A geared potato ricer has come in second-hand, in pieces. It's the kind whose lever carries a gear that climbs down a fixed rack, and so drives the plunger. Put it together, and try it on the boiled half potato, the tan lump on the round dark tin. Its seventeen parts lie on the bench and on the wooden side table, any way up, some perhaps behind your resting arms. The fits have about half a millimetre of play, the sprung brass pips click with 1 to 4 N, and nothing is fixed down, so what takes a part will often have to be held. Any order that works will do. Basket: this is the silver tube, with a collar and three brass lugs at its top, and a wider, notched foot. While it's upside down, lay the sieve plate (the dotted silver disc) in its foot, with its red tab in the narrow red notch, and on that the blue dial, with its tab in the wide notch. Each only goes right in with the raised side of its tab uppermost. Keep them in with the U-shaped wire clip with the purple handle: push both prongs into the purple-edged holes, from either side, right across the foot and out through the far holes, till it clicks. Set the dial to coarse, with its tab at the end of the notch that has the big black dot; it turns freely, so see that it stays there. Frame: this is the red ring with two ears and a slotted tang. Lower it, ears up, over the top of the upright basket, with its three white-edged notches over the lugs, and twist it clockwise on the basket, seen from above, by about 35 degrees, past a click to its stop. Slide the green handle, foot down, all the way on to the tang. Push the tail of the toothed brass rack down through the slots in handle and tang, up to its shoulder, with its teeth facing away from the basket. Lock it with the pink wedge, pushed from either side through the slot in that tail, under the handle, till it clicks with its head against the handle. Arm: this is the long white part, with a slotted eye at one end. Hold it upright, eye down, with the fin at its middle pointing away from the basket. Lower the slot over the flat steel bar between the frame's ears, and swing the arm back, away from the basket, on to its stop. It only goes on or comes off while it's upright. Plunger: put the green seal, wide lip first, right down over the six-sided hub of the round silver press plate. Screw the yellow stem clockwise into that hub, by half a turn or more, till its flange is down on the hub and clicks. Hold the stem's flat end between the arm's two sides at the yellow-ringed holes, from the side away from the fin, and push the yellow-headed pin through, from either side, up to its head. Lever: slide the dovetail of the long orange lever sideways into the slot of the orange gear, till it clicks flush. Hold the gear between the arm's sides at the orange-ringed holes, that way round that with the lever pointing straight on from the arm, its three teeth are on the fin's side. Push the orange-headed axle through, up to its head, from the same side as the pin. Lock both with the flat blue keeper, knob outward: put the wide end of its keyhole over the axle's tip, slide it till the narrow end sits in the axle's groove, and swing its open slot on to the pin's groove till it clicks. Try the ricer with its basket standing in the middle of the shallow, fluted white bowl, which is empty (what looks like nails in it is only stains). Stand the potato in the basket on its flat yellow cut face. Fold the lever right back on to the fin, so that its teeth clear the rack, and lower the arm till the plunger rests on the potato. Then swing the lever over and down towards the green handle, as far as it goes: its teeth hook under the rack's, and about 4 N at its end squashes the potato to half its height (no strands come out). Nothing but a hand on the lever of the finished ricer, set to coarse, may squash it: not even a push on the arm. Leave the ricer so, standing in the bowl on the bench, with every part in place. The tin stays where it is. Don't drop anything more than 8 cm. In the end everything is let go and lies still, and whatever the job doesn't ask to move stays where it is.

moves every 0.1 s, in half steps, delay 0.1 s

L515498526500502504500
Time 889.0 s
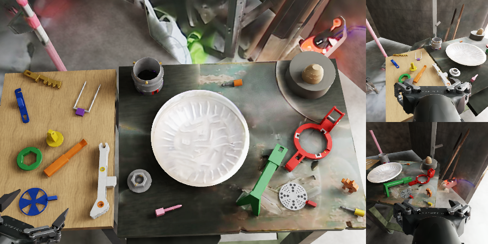C564 R598709295481557580598504521102e584669149 L434709310528557577594502465102e419663164

L530498551501504508500
L544492565503508508500
L531496541500506504500e441504547
L527498541501508512491e426490557
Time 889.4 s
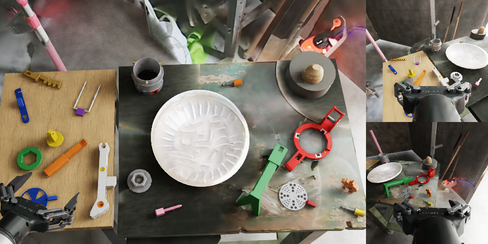C564 R598709295481557580598504521102e584669149 L439708321527558577592507462102e411668174

L532504551500514520491
L539500558502516520493
L535500558503518524495
L537502558501520530500e375426637
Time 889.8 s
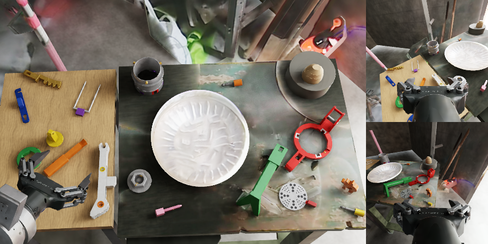C564 R598709295481557580598504521102e584669149 L446708331526561575586521453093e396666190

L522502536500514520500e405424598
L519508528500516520500
L523510540501520526500
L526502549502524532500e435400649
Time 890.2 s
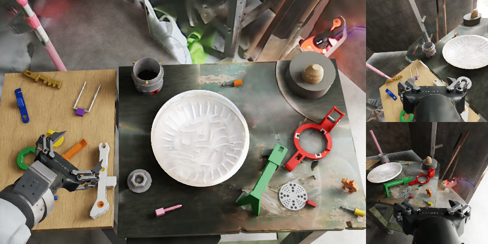C564 R598709295481557580598504521102e584669149 L452709340525564573574535443091e380653213

L523506546502524532500e451390649
L521506544502524532495
L517506540502524532495
L515504541502524534494e502448588
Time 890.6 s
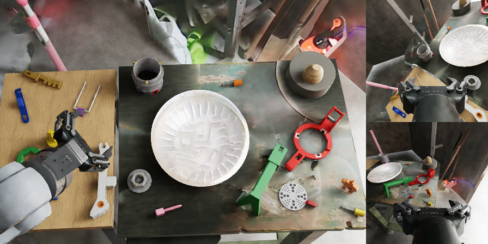C564 R598709295481557580598504521102e584669149 L457709348523568570555550433087e373637237

L513506541504530532500e507452582
L504506532499520528500e509444574
L502504536500520534500e514430585
L503504540501526540500e527394614
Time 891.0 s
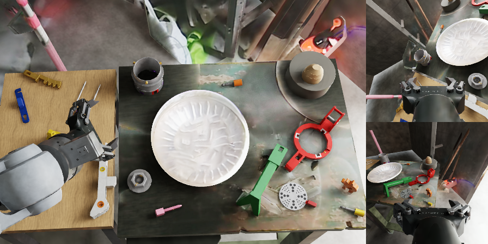C564 R598709295481557580598504521102e584669149 L461710352524570567541556428084e374630251

L506504548501532546500e543374632
L495502557502538554500e551366631
L481500563503540560500e558366620
L471494566505540560500e560378604
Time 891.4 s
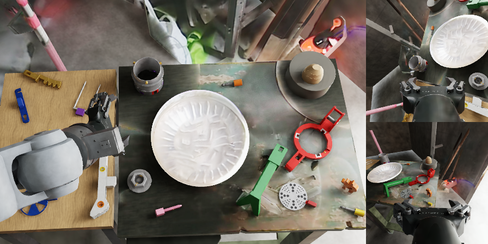C564 R598709295481557580598504521102e584669149 L468712357523575562514561422084e380619267

L476494557506534548500e555406576
L497500541502528532500
L507506527499528528500
L510502531499528526500
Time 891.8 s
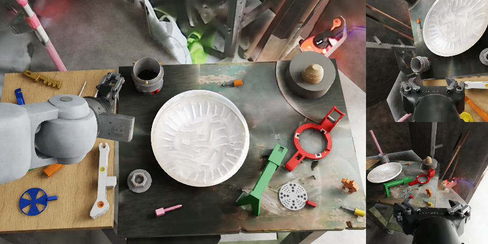C564 R598709295481557580598504521102e584669149 L467712366515579559478561424084e390603282

L509504529499528526500
L508502531499528526500
L509502527499528526500e559452537
L507500529499528526500e558454536
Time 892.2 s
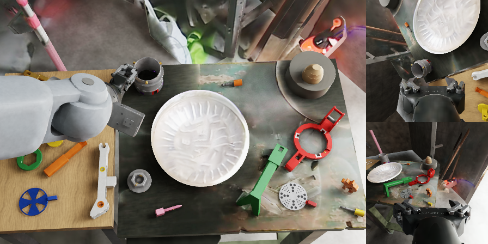C564 R598709295481557580598504521102e584669149 L470713371513582555452554431084e400595290

L507502527497530525500
L507502527497530525500
L505502528499530524500
L507502525499530524500
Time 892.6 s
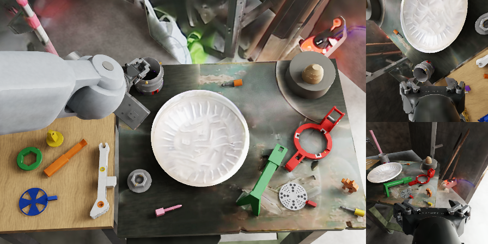C564 R598709295481557580598504521102e584669149 L473713375510585551429542444084e412588296

L505502526497530525500
L507500525497530523500
L505500528499530522500
L505500526497532523500
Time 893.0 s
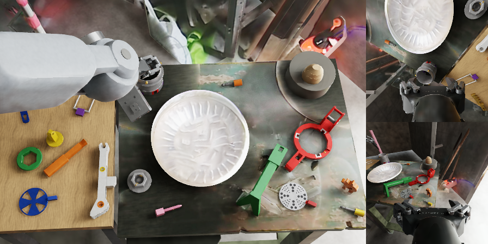C564 R598709295481557580598504521102e584669149 L475714379507588547412528461084e421584300

L507500523496532521500e532498514
L505500526496530521500e528502513
L504504514497518512500
L506500513499516510500
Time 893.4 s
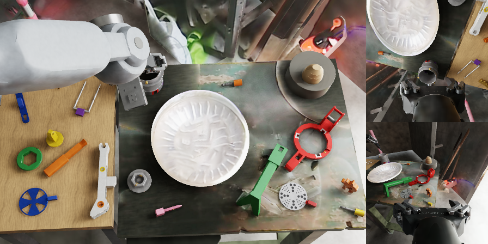C564 R598709295481557580598504521102e584669149 L476714383505590543403515479084e427583302

L503502512497520512500
L506502513495520513500
L503504512497518512500
L502504514497518512500
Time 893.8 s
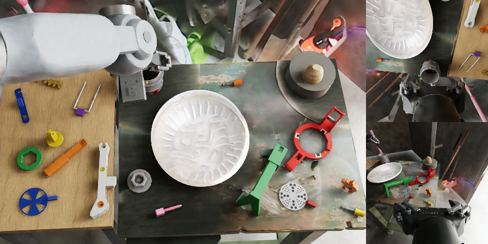C564 R598709295481557580598504521102e584669149 L477714385503591541400506493084e432583304

L503504510495520511500
L501502512497514508500
L499502506500506504500
hold
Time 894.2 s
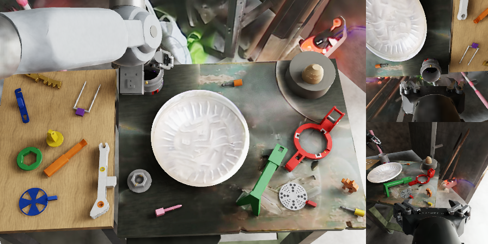C564 R598709295481557580598504521102e584669149 L478715387502592539400501503084e435583305

hold
hold
hold
L499516506
L497528510498500502500
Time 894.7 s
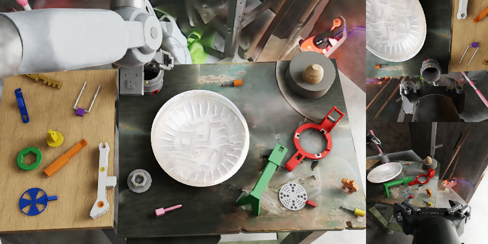C564 R598709295481557580598504521102e584669149 L478716387502592539400501503084e436583305

L497526510
L499518510
L499518510
L501518508
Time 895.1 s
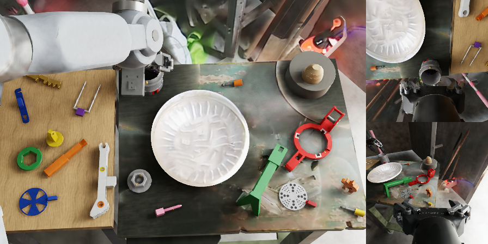C564 R598709295481557580598504521102e584669149 L478721388501592538400500503084e437587307

L501510506
L501506506e495514505
L501508506e495516505
L501510506
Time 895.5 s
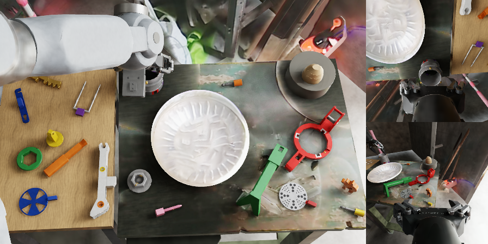C564 R598709295481557580598504521102e584669149 L478723389501592538400500503084e437589308

L501508506
L500508504
L502508504
L504504502
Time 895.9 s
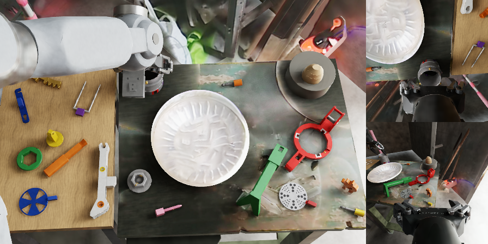C564 R598709295481557580598504521102e584669149 L477725390501592538400500503084e437591309

L502500504
L502498502498500500460
L504498502498500500460
L504500502500500500460
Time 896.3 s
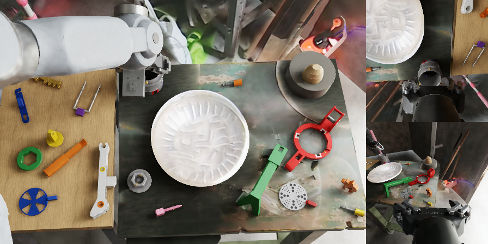C564 R598709295481557580598504521102e584669149 L477724390501593538400500503066e437591309

L502500500500500500460
L502500500500500500460
L502500500500500500460
hold
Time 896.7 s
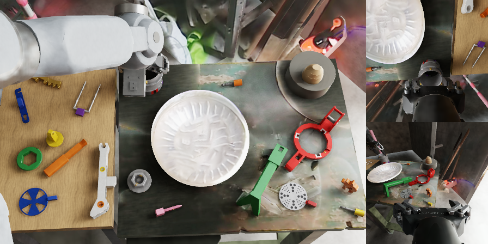C564 R598709295481557580598504521102e584668149 L478724390501593538400500502066e437590308

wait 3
R481472508514490498494 L500476500
R462446517526480497494 L500452500
R452436520530478495489e511480491 L522426483499500494490
R448436522532480494492e517482492 L544420463496502486490
R448450518526482497488 L555436451494504485490e461468472
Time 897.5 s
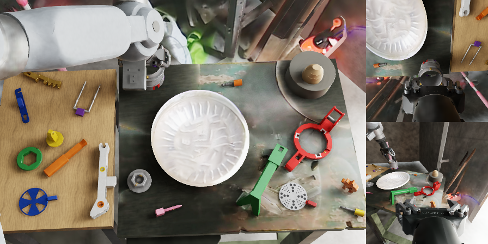C564 R589697299470540587594494535092e584667148 L482713386505593536400504503066e434585305

R455462515522486497492 L549452456496502486490e463482478
R458464517522486495495 L547460454497502488490
R469476512514490498500e514496502 L533470472499502492490
R469480512514492498500e518496502 L533472472497502492490
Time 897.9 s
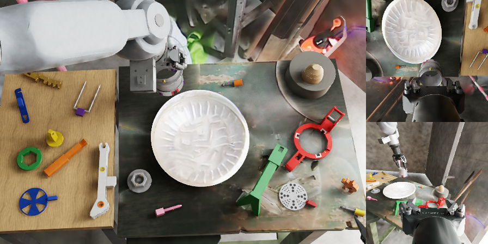C564 R581689302463528589590487542085e586667149 L491705378513593534401512504066e429580301

R463478514518490498500 L540468463497502490490
R457476515520488498500 L551458458497502490490
R471484511514492498500 L533472472499502494490
R471488511514494498500 L533474472499502494490e485498492
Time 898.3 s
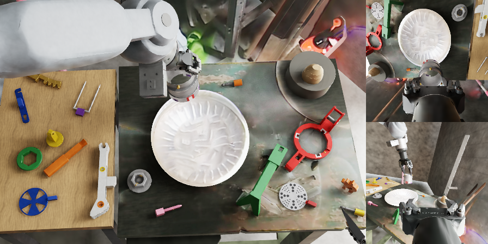C564 R574685304458518589587480545085e588669150 L499699371518593532402518505066e427577299

R467488514520492498500e509510511 L542470463497502490490e481498490
R462486517524492497500e514514515 L555464455497502488490
R473496511514494498500 L535474472499502494490
R475498511514494498500 L535476470499502494490
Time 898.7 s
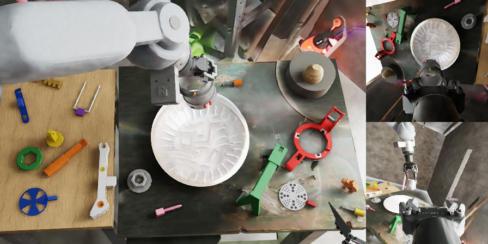C564 R568683307454507588584472546085e589671152 L507694364524593530403523505066e426575297

R473496511520492498500 L542474463497500490490
R469498514522492497500 L553466454497502490490
R479502510514496498500 L535476470499502494490
R477500525510498501500e513522525 L537478470499502494490e490506499
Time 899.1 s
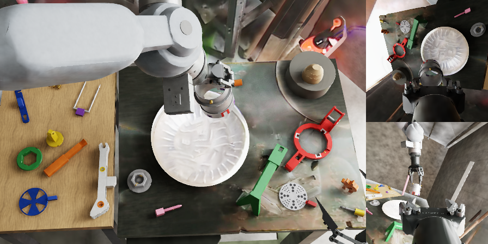C564 R563682309449497586581464546085e589676157 L515689356529592528404529505066e425574296

R468498538510498501500e516534536 L544478463497502490490e488510501
R459496545512494499500 L555474451497502488490
R471496531508496499500 L537482468497502492490
R489498513 L537480468497502494490
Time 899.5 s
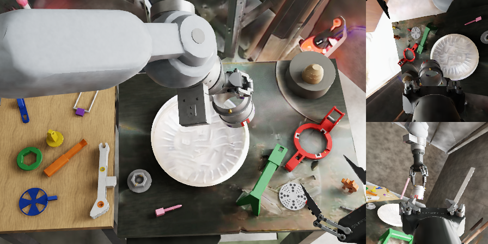C564 R557681316448492585580460545085e590682162 L524685349534590525406534505066e425574296

L546478460497502490490
L557474451497504488490e498506504
Re512496501 L537484468499502492490e496510504
Re514494500 L537488468497502492490
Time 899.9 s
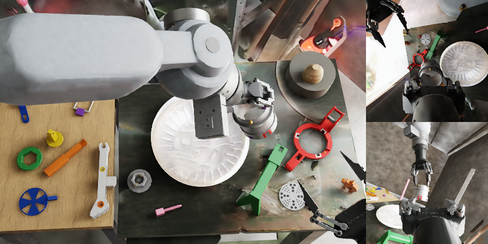C564 R557681317448491585580460545085e590683163 L533681341540589523409540505066e425574296

L546486458495502491490
L555482453497502488490
L538488465497502492490
L531494470497502492490e499516510
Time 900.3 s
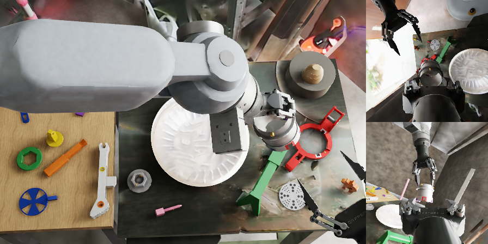C564 R557681317448492585580460545085e592682163 L541679333546587520411546505066e426575297

L529496474497502492490e497520510
L527496475497502492490
L522494481497502494490
L518496484497502494490
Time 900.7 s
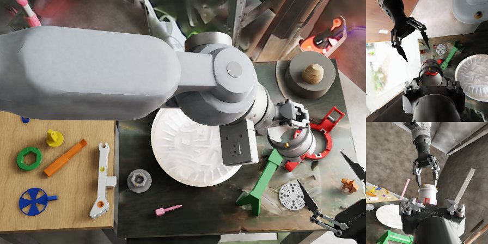C564 R557681317448492585580460545085e592682163 L546678329550585518414550505066e427578299

L516498486
L513498488500500496490
L513496490
L509498491498500496490
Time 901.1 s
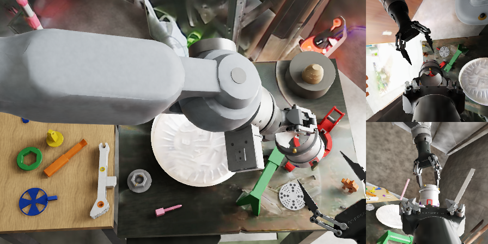C564 R557681317448492585580460545085e592682163 L549678327552584517415552505066e427578299

L511496491
L509498493
L507496495500502498490
L504498498
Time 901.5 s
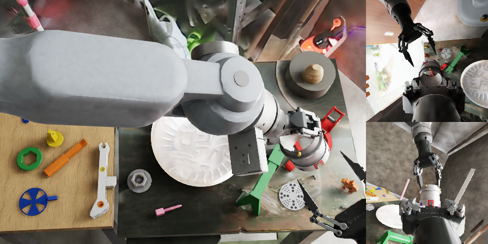C564 R557681317448492585580460545085e592682163 L550678325553583516415553504066e428578300

hold
hold
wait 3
R494500515498498502500
R487500526496496502500
